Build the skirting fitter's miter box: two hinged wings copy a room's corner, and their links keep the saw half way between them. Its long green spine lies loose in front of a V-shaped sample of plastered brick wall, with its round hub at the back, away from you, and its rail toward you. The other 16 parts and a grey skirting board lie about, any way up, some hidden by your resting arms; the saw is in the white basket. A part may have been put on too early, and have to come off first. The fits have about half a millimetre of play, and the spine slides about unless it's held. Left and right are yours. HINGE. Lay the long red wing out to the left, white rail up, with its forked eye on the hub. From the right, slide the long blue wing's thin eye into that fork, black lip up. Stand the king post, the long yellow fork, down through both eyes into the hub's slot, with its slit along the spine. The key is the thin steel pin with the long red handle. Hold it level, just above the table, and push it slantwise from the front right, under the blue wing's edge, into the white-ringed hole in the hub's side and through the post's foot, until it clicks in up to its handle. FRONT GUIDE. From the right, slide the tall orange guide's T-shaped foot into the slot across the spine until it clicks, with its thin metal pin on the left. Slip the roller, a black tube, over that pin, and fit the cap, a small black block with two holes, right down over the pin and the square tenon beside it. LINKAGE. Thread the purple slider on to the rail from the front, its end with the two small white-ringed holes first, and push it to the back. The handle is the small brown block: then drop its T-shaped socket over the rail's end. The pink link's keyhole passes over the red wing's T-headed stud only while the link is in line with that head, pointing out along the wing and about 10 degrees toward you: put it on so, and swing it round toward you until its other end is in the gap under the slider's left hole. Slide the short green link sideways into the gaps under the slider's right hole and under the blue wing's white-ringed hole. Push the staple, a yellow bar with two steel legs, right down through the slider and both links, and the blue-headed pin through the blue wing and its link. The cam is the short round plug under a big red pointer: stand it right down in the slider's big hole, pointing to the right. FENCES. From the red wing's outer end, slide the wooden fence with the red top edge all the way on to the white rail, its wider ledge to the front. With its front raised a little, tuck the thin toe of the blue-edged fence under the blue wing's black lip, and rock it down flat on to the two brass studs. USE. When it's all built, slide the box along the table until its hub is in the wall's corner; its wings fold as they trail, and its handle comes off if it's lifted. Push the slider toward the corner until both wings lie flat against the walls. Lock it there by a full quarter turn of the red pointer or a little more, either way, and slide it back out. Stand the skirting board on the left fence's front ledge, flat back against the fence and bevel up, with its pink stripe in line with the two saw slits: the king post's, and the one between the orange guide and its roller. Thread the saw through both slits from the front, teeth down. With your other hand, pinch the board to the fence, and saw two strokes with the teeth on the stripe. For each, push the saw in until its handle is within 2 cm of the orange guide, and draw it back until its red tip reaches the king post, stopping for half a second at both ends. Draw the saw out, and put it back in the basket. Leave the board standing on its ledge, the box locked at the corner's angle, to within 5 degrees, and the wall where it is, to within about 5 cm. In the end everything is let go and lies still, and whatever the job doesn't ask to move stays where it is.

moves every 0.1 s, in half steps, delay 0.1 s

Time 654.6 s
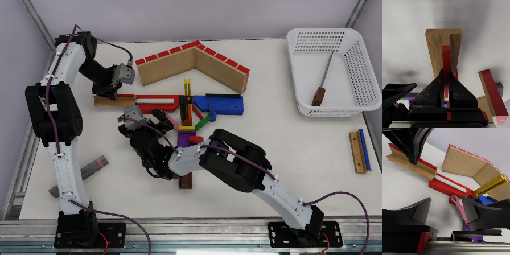C560 R459716390479511597590464524088 L429717407548588500503499600008

L514506498
L517506498497498498493
L520508497
L520506497
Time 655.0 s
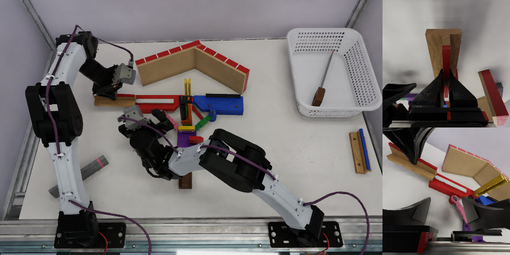C560 R459716390479511597590464524088 L430717407547588500502499600008

L522506497
L522508497
L522508497
L522508497
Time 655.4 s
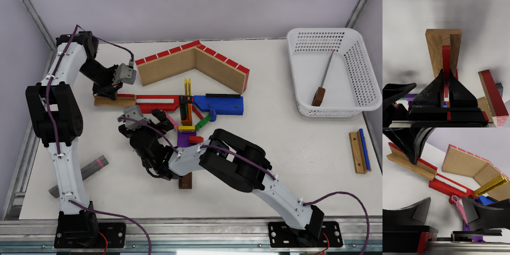C560 R459716390479511597590464524088 L430717407546589500502499600008

L522508497
L522508497
L521508499
L518506496
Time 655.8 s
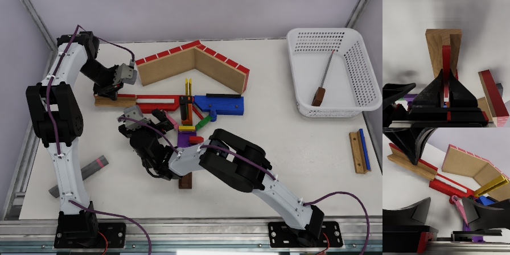C560 R459716390479511597590464524088 L430717407546589500502499600008

L512504497
L508502496
L497500498
L494500498
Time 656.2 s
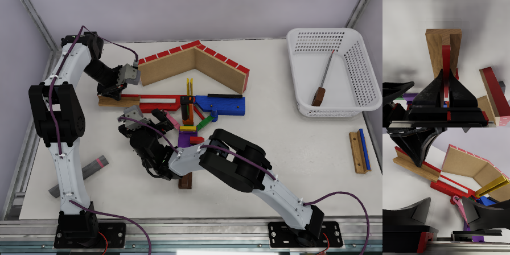C560 R459716390479511597590464524088 L433717407547588500503498600008

L493502499
L493502499
L493502499
L496502499
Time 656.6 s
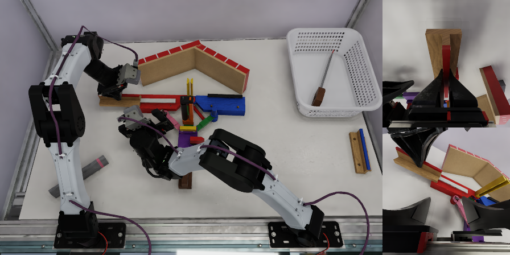C560 R459716390479511597590464524088 L434717407548588500503498600008

L496502499
L496502499
L496502499
L496502499
R502480504500500500460 L496502499
R502462507500498500460 L496502499
R508432506500498500468 L496502499
R514404505500500500494
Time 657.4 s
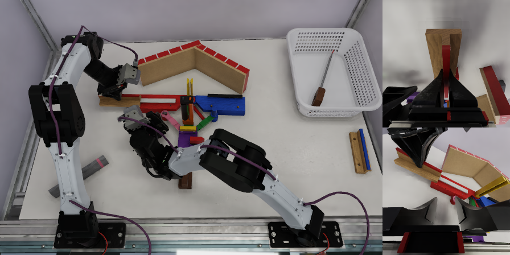C560 R459715390478511597590464524049 L434717407549587500502499600008

R525376514498496496500
R531366522497494490500
R531394542490482477500
R524424557484472465500
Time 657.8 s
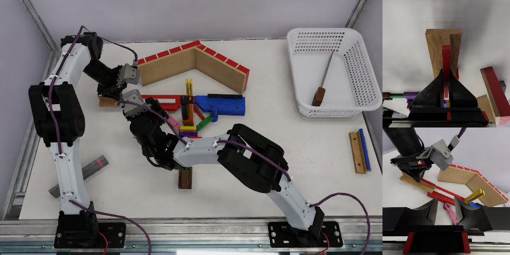C560 R460699391477510597591466525045 L434717407549587500502499600008

R515464562479462458500
R510488559474456455500
R510506546471450455500
R507506536471448460500
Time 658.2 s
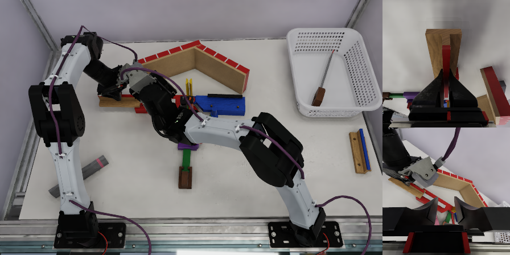C560 R466689403468521592580454539045 L434717407549587499502499600008

R512502527470446467500
R516498522468444473500
R522498514467444477500
R527496508466444482500
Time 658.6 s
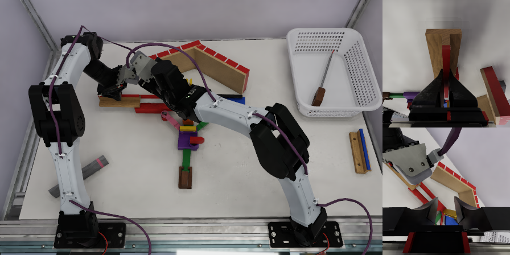C560 R470691411454540579562450561045 L434717407549587499502499600008

R531498496464444487500
R534502486462442491500
R537502475460442497500
R540500468459442501500
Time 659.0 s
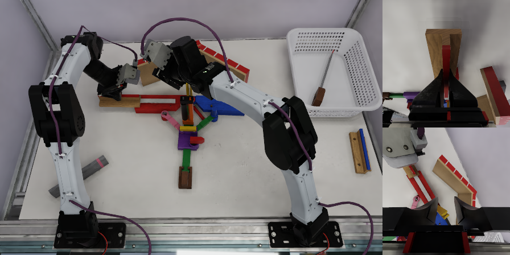C560 R478690415442554561544458579045 L434717407549587499502499600008

R542500459457442507500
R544504453456444511500
R543508447455444519500
R543514445454446523500
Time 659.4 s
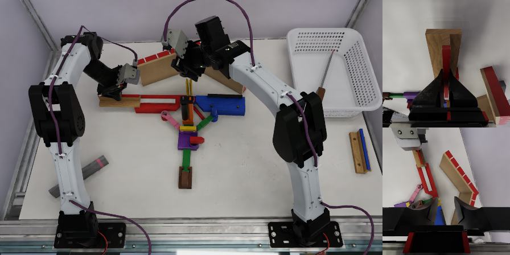C560 R486686414430559541529470591045 L434717407549587499502499600008

R535540451455452526500
R529562459457456530500
R507586468464466523500
R494596472472474516500
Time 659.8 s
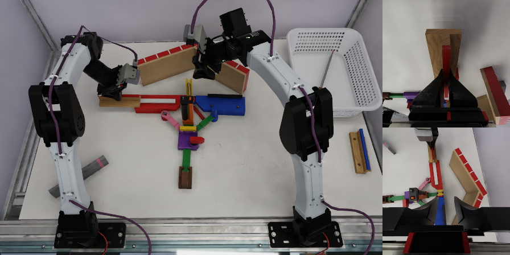C560 R495686412419555519514486598045 L434717407549587499502499600008

R484594475480482510500
R479580481487486507500
R481564488491488508500
R482554491494490508500
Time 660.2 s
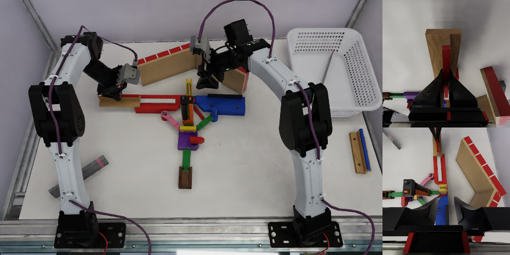C560 R496698410415553510508495600045 L434717407549587499502499600008

R483552489492490507500
R484546488491492505500
R485542486489492504500
R487544485488492506500
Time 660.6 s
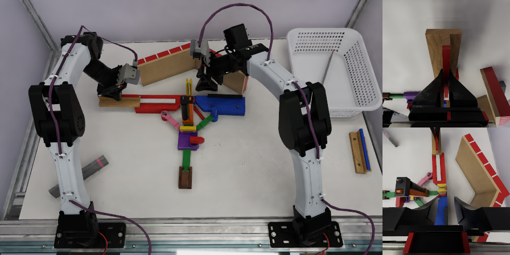C560 R496702411415551510508493599045 L433717407548587500502499600008

R487548485486492505500
R488554483486492505500
R488552483486492505500
R489546481486492505500
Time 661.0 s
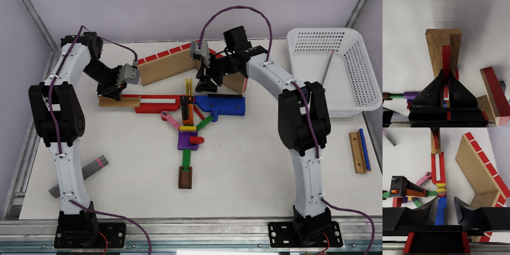C560 R496704411415551510507493599045 L433717407548587500502499600008

R489538481488492503500
R489532481488492503500
R489532481488492503500
R489532481488492503500
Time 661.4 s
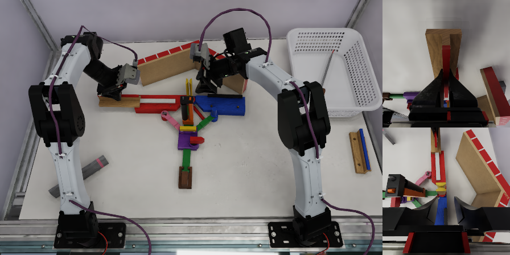C560 R496705411414551510507492599045 L433717407548587500502499600008

R489532481486492505500
R491530483488494503500
R492520484490496503500
R496508489494498501500
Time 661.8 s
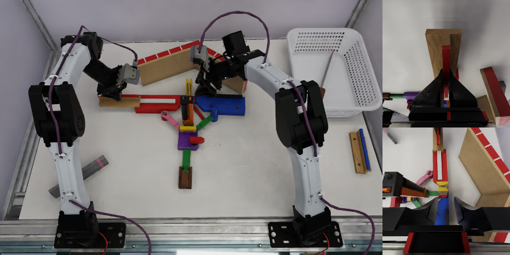C560 R495709410414550506505497600045 L433717407548587500502499600008

R495496494
R497494498
R500494500
R502494501
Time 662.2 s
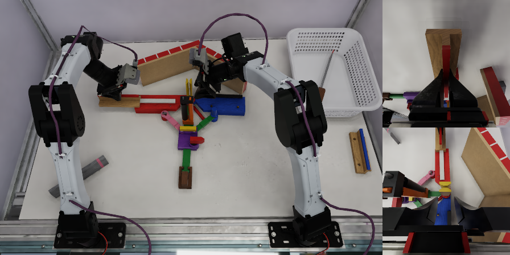C560 R494710408413550504504498600045 L433717407548587500502499600008

R502496501
R502496501
R502496501
R502496501
R502496501
R502496501
R502496501
R502496501
R492508504
R485520506503500500500
R484524508
R484532508
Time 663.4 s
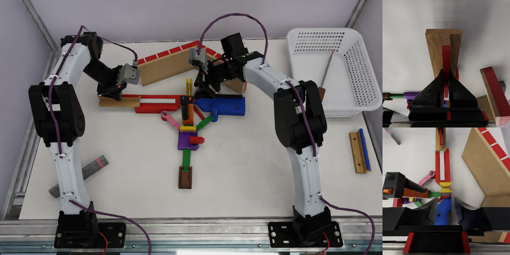C560 R494710408413550504504499600045 L433717407548587500502499600008

R487540507
R492542507
R495542506
R496544505
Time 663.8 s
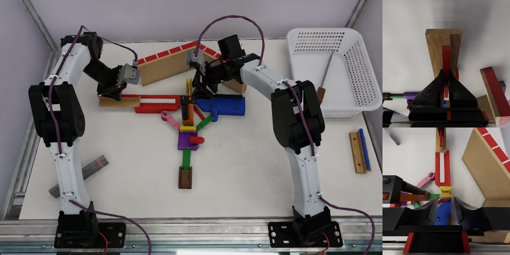C560 R491711408413549504503498600045 L433717407548587500502499600008

R495544504
R496542502498502496500
R497542500
R499542502
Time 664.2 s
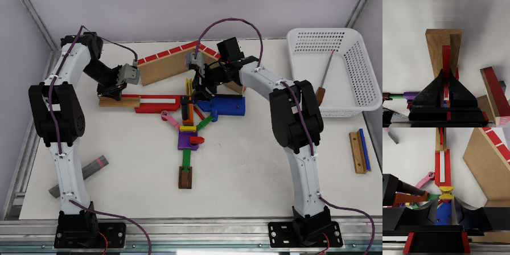C560 R491713408413549504503498600045 L433717407548587500502499600008

R500536503
R500534503
R500532503
R500532503
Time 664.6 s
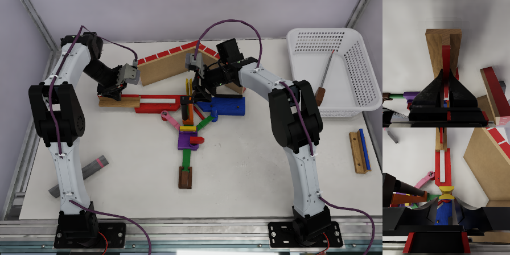C560 R491714408413549503503498600045 L433717407548587500502499600008

R500532503
R500532503
R500530503
R502520504
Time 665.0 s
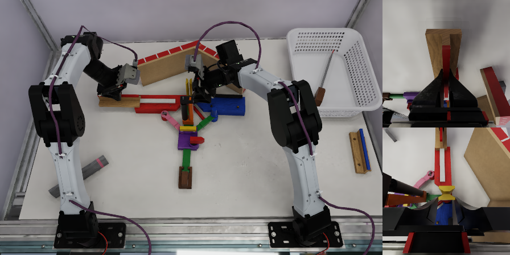C560 R490717408413549503503499600045 L433717407548587500502499600008

R502506504
R502496504
R500494503
R502494501
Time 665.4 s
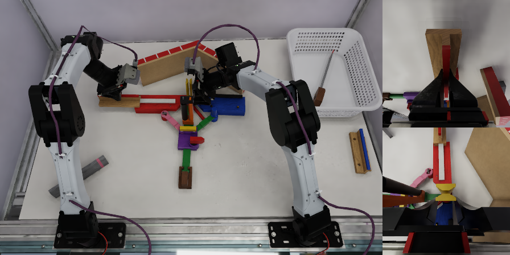C560 R491719408414550504504499600045 L433717407548587500502499600008

R500494500
R500494500
R500494500
R500494500
R500494500
R500494500
R500494500500500500460
R500494500500500500460
R500494500500500500470
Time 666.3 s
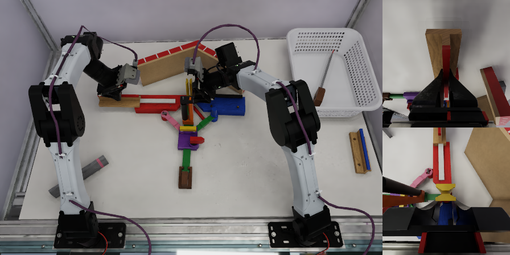C560 R491719408414550504504499600026 L433717407548588500502499600008

R500494500500500500480
R500496500500500500480
R500496500500500500480
R500496500
R500496500
R500496500
R500496500
R500496500
R500496500
R500496500
R500496500
R500496500
R500496500
R500496500
R500496500
R500496500
L506498499
L510498497501498498493
L517498498
L524498496
L533498493
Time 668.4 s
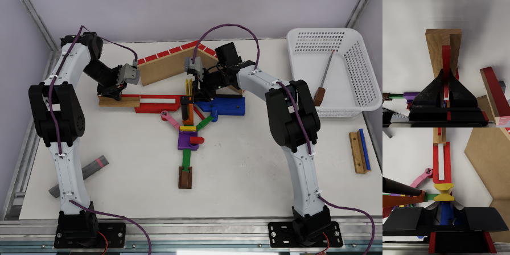C560 R491719408414551504504499600022 L433717407548588500502499600008

L543498490
L555496492
L566496490
L576496490
